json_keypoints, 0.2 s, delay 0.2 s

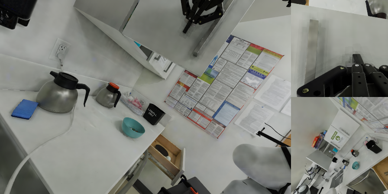R 357 383 574, 55 -59 -59, 73 69 -1, 1. Camera 73 659 381, 70 -70 -15, -54 -65 53
{"arm": {"points": [291.2, 453.9, 645.2, 349.5, 376.2, 574.1, 364.6, 390.4, 573.9]}}

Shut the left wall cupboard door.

{"arm": {"points": [311.6, 390.4, 637.3, 383.3, 327.4, 563.9, 394.8, 344.0, 563.8]}}
